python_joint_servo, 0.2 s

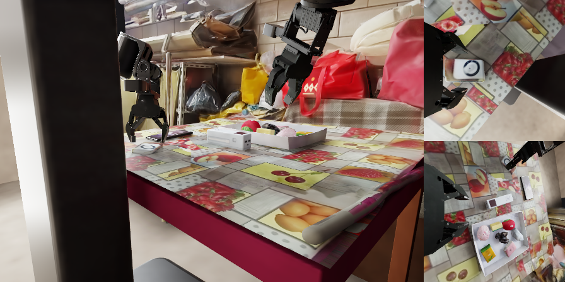R joints -40 -70 76 -128 -42 47 15, 309 -189 150, 14 40 -91, 94 -34 -1, 57. L joints 2 50 -65 -116 -56 7 -68, 112 128 21, -17 -12 -98, -58 82 0, 84. Camera -368 -541 203, 74 64 -21, 66 -75 0
right.servo_j([-0.693, -1.226, 1.335, -2.229, -0.732, 0.815, 0.262])
right.gripper.move(0.057)
left.servo_j([0.036, 0.873, -1.137, -2.022, -0.975, 0.130, -1.181])
left.gripper.move(0.084)

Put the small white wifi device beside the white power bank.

left.servo_j([0.033, 0.861, -1.141, -1.995, -0.978, 0.121, -1.165])
left.gripper.move(0.083)
